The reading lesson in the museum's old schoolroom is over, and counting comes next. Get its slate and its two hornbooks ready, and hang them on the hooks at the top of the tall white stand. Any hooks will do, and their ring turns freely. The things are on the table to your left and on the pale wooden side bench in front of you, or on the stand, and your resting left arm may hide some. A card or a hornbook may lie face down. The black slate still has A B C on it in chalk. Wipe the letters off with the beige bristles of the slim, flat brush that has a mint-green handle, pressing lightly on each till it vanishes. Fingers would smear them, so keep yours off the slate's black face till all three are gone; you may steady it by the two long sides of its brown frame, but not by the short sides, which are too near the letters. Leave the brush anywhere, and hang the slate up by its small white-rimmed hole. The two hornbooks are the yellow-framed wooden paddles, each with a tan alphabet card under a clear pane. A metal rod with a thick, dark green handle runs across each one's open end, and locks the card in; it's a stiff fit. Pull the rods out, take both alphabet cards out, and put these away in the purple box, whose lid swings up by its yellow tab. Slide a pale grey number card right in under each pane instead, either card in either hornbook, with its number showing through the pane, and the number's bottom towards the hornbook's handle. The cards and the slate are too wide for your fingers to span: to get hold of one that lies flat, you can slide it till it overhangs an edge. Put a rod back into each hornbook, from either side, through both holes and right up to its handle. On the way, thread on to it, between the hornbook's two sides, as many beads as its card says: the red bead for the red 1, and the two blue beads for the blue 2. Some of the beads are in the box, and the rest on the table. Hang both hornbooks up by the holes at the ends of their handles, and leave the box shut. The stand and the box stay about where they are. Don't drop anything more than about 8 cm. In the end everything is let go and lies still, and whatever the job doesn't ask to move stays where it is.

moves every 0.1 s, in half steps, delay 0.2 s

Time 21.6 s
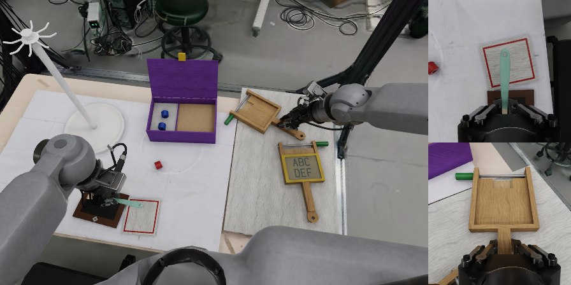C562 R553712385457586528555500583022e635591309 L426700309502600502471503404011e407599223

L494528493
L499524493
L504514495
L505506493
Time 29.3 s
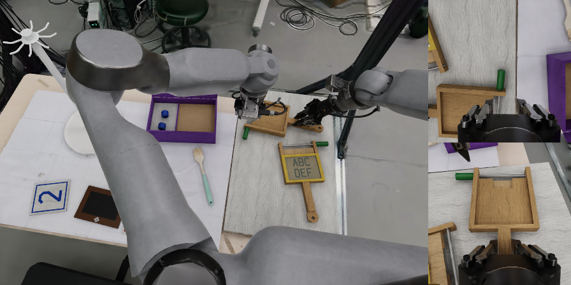C562 R566710384450586512524501597022e636590309 L527698378504599516402501520036e452585327

L518500525498506499500
L514500519e525488508
L511500515498504499500e523484507
L506498513
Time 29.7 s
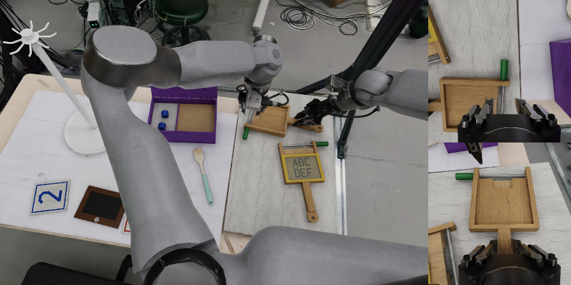C562 R566710384450586512524501597022e636590309 L531698383505599514403502524036e457585330

L503498514
L509498510498504499500
L510500508
L507500509e517488505
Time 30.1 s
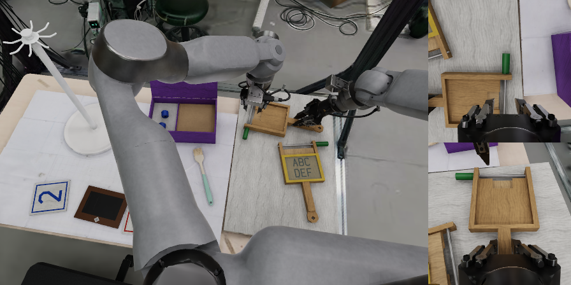C562 R566710384450586512524501597022e636590309 L533698385505599513403502526036e460583331

L505502504e514488503
hold
hold
hold
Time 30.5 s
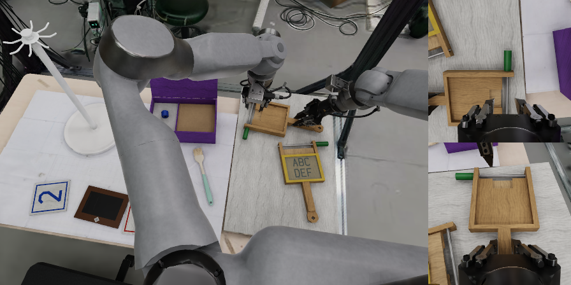C562 R566710384450586512524501597022e636590309 L534698387506599513404502527036e463582331

hold
L491510475497502501500
L480522447493502501500
L475528438492502503500
L477528444493502501500
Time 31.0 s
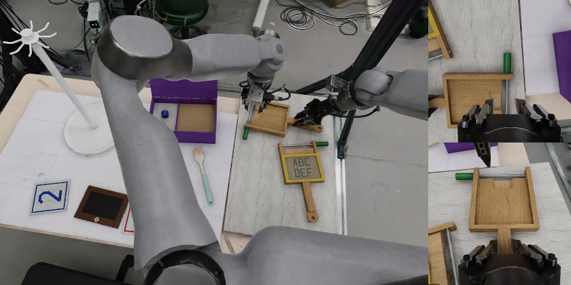C562 R566711384450586512524501597022e636590309 L533699384506599512404502527036e462582331

L482528448493502501500e491492494
L484524459495502502500e499490497
L492522477
L497524490
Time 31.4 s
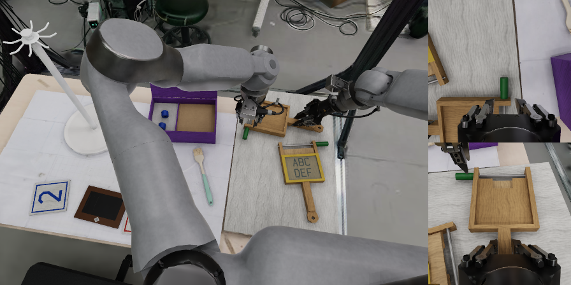C562 R566711384450586512524501597022e636590309 L528704374504600507404502528036e458582330

L497528492
L498520495
L499514497e513496505
L500514500e516494504
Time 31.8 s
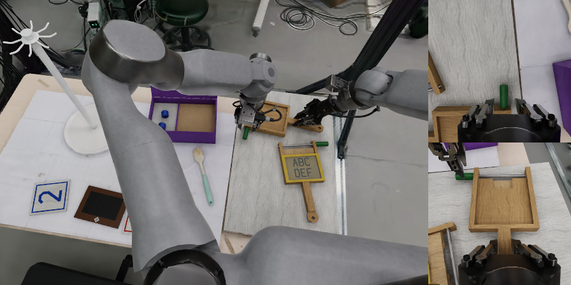C562 R566711384450586512524501597022e636590309 L528708372504600507404502529036e459583330

L497512501
L499512502
L500514500
L499516497
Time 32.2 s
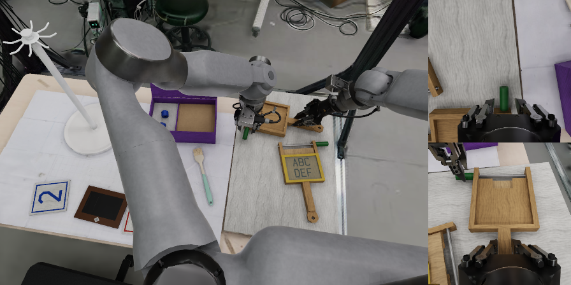C562 R566711384450586512524501597022e636590309 L528710372504600507404502529036e461582331

L499510497498500499464
L499506497498500499464e508496501
L499504497499500502477e508494501
L498502499499500502486
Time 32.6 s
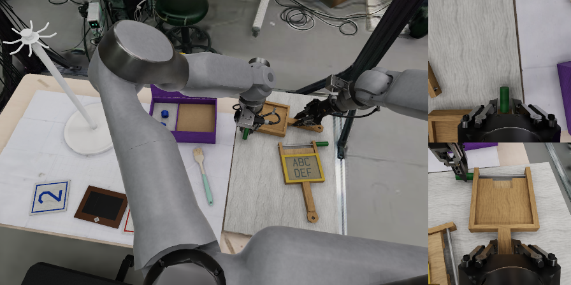C562 R566711384450586512524501597022e636590309 L528712372505600506404503528020e461583331

L498500499500500500486
L498500499500500500486
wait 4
L496500490
L493500480
L490500466
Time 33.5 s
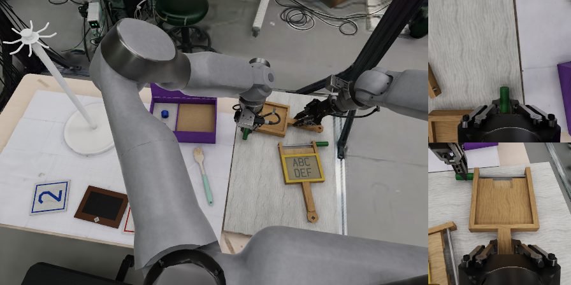C562 R566711384450586511524501597022e636590309 L528713372504600506404502528016e462583331

L487500456
L484500442
L482500432
L480502425
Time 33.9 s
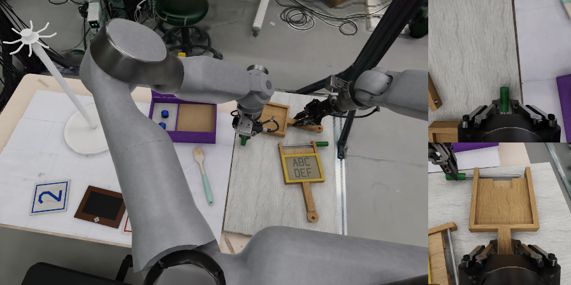C562 R566711383450586511524501597022e636590309 L526712365504600507404502528016e458582330

L480500425
L483500431
L484500442
L487502452
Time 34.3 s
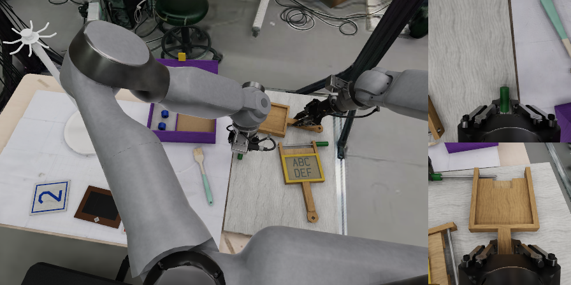C562 R566711384450586511524501597022e636590309 L522712352504600507404502528016e452580327

L491500473
L494500478
L494500476
L493502474
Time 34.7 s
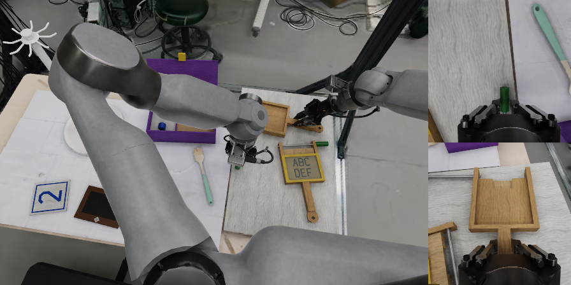C562 R566711384450586511524501597022e636590309 L520712344504600506404502528016e449580325

L493500480
L495500485
L497500486
L499500491
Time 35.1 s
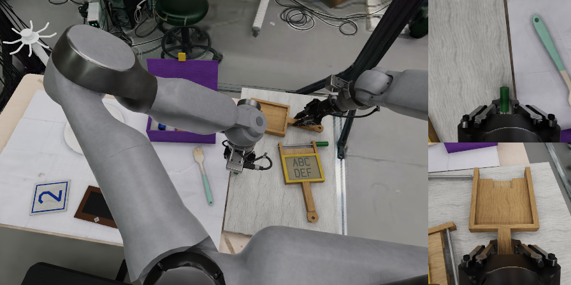C562 R566711384450586512524501597022e636590309 L519713340504600506404502528016e447580324

L499502491
L497506492
L496508490
L499506491
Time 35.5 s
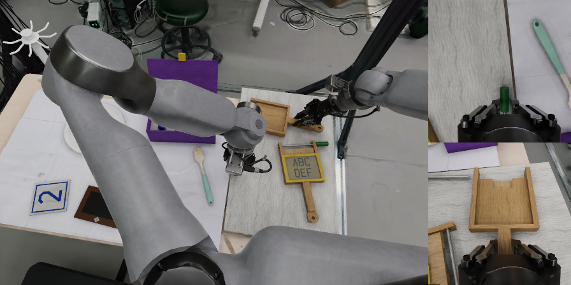C562 R566711384450586512524501597022e636590309 L519713338504600506404502528016e447580324

L500504494
L501502496
L501502496
L501502496
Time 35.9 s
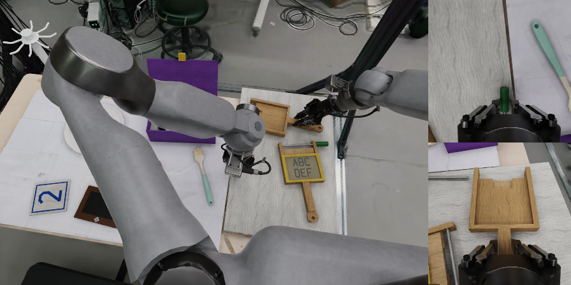C562 R566711384450586512524501597022e636590309 L518713338504600506404502528016e446580324

L501502496
L501502496
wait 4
L501500496500500500516
L501500496500500500516
L499500497500500500513
hold
hold
hold
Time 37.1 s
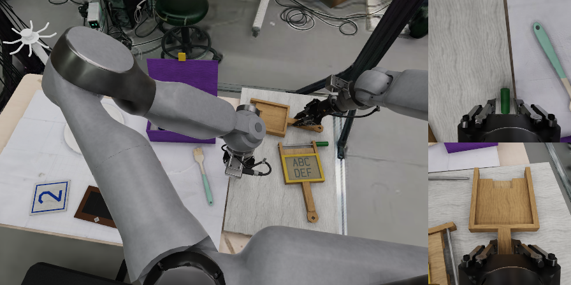C562 R566711384450586512524501597022e636590309 L518714337504600506404502528030e446580323

hold
L498470506499500497500
L497440507498500495500
L499424514499498493500
L502450512
L492460525496498483500
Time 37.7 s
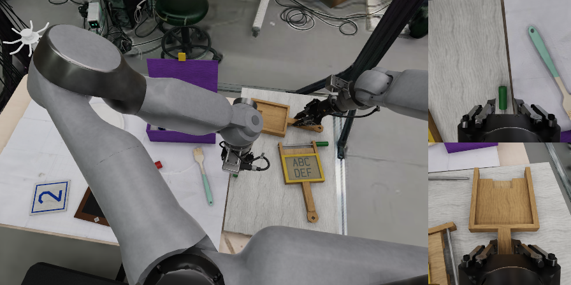C562 R566711384450586512524501597022e636590309 L517707337506600504404505528030e442577320

L480454533489496470500
R498470495501498503490 L470456555491490468500
R496442488500496504490 L471468551490492470500
R496446494 L479480537494494478500
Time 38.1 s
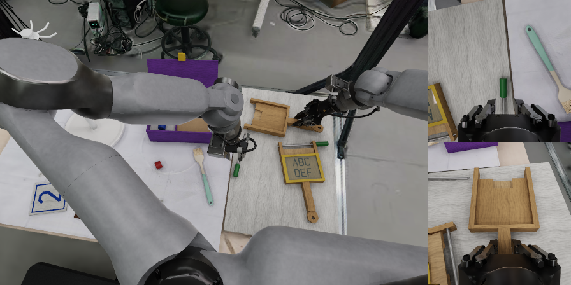C562 R566710383450586511523501597022e636590308 L516697341521598498406521526030e431575310

R487464478501492509490 L477478542494492476500
R481474456502486516490 L478470539489494470500e477506471
R485480451501486518490e539512473 L466470553487490467500e517442500
R483480452501484518490e536518476 L463470554489492468500
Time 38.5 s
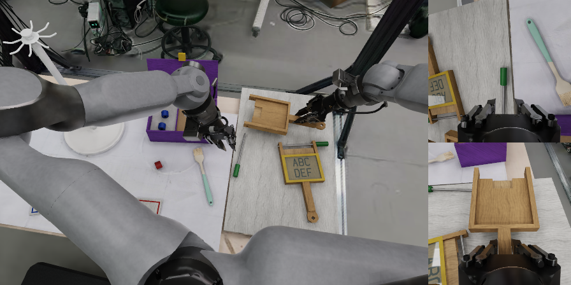C562 R564700379444583510519501598022e640585305 L512692347541591492412542521030e423577302

R478482452501484518490 L451472552490490470500
R481484451500486517490 L449474551490488470500e549456533
R481484451500486517490 L459480542492486471500e522492520
R483484452502486516490 L470482537496484473500
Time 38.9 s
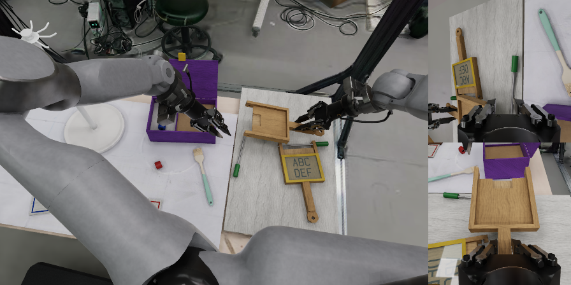C562 R561696369433574504507501600022e647587300 L508684356565575488426567511030e428568304

R483482452502484516490 L483484526499480470492
R481482449501484518490e523524481 L494482519501478470492e483518489
R490492472500492511490e516522487 L508484507506476474495e485504483
R497500490 L510492496510472480500
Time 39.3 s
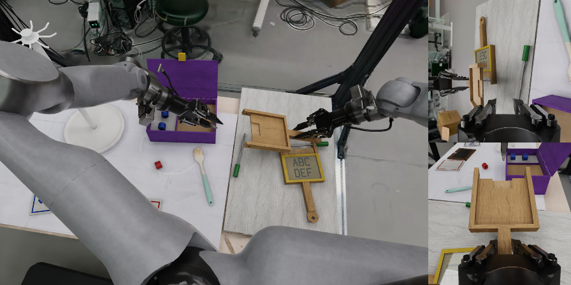C562 R557691359425566497496500600022e651589297 L504679362582557495443582502026e426570304

L523492481512470481500
L532494474513470484500e456516444
L540494469514470486500e458520442
L542496465513468488500
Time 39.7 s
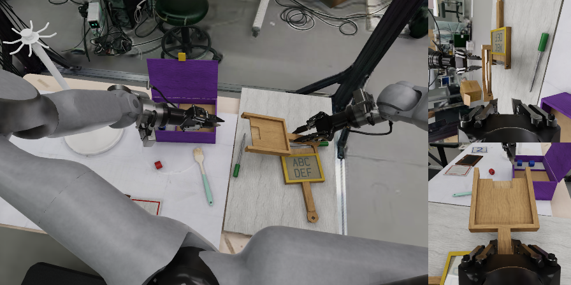C562 R557691357423563495494500600022e652591296 L506678362588544518455589499023e420573296

L540496464513470490500
L537496467510476491500
L530498473507482492500
L517500483504490495500
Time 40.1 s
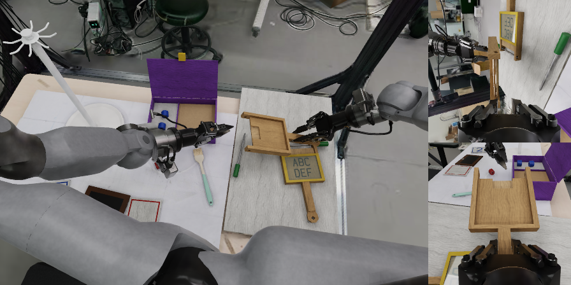C562 R557691357423563495494500600022e652591296 L512677357583535543461592500023e412578286

L513498488503492497500
L511498494505490498500
L515500489503490497500
L513500490503492497500
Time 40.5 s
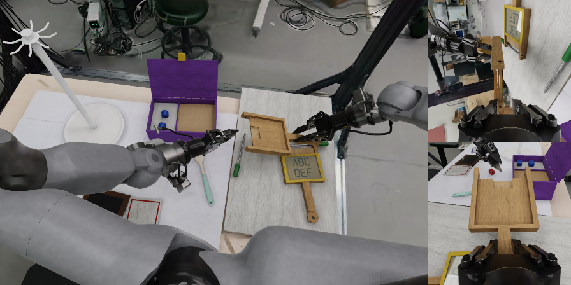C562 R557691357423563495494500600022e652591296 L515677354580531552464593501023e411582284

L513498490503492497500
L512500492503492497500
L514500491504492495500
L509500495
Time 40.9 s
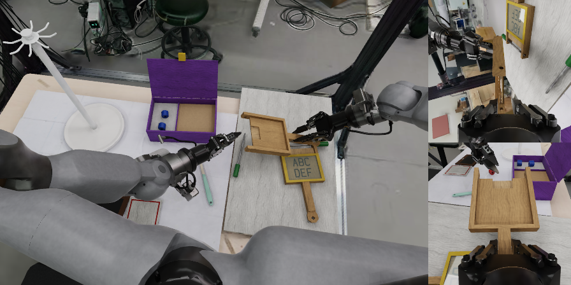C562 R557691357423563495494500600022e652591296 L517677352577528558465594502023e411585285

L506502496
hold
hold
hold
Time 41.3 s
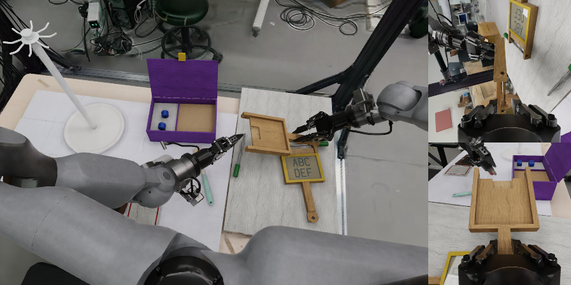C562 R557691357423563495494500600022e652591296 L519678351575526560467594502023e412586287

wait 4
L518506509
L533512515
L536512512499502502500
L527512509
L522508511
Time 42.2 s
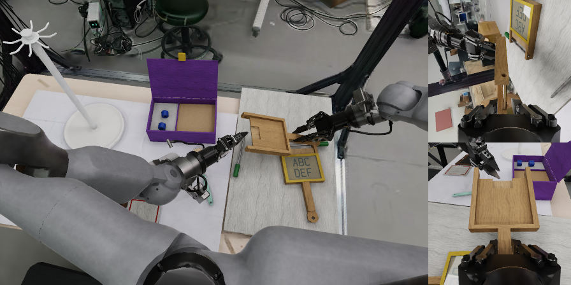C562 R557691357423563495494500600022e652591296 L523679353575526561467594502023e415587293

L518508509
L513506510
L508504507e501510503
L508504507e500508500
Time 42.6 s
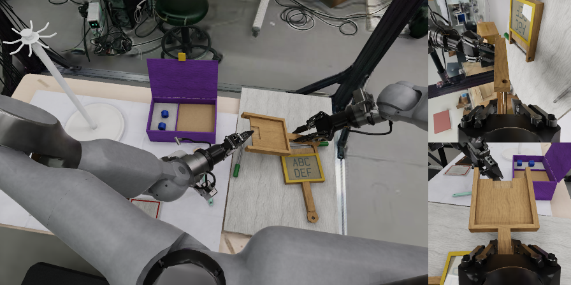C562 R557691357423563495494500600022e652591296 L527680355575526560466594502023e418588299

L508504507
L508504507
L508504507
L505504504500500500477
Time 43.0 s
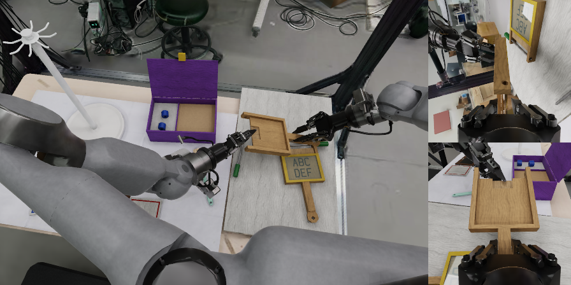C562 R557691357423563495494500600022e652591296 L529681357575526560466594502023e419590300

L500502500500502500477
L498500499500500500488
L500500500
hold
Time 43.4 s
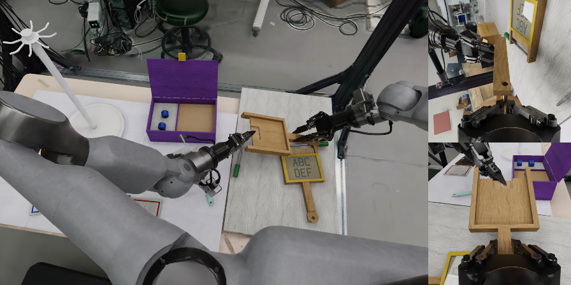C562 R557691357423563495494500600022e652591296 L530681358576526560466594502004e420590301

hold
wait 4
Le516484519
Le535470538
Le542464545
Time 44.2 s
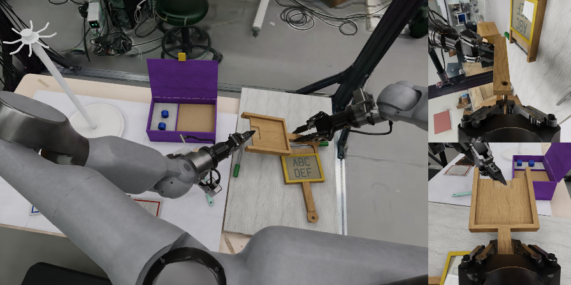C562 R557691357423563495494500600022e652591296 L530681358575526561466594502004e421590302

Le545464544
Le548466543
Le550468542
Le553470539
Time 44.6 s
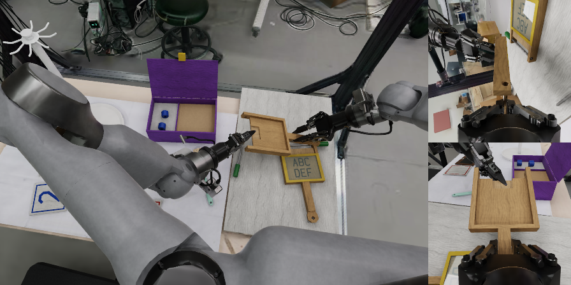C562 R557691357423563495494500600022e652591296 L530681358575526561467594501004e429584311

Le556472538
Le559474536
Le559478535
Le561480531
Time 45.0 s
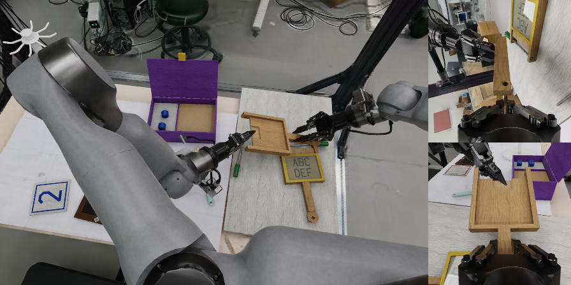C562 R557691357423563495494500600022e652591296 L530681358575526561467594501004e440579319

Le563482530
hold
hold
hold
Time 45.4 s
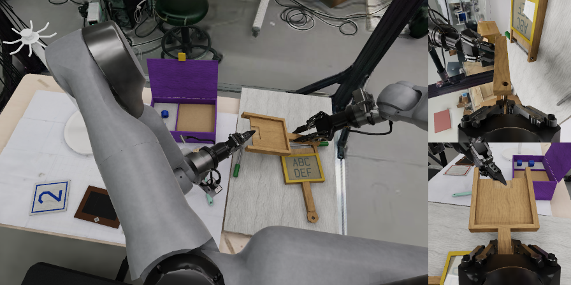C562 R557691357423563495494500600022e652591296 L530681358575526561466594502004e452576326

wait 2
L483494500
L468488500
L448480501
L435476500
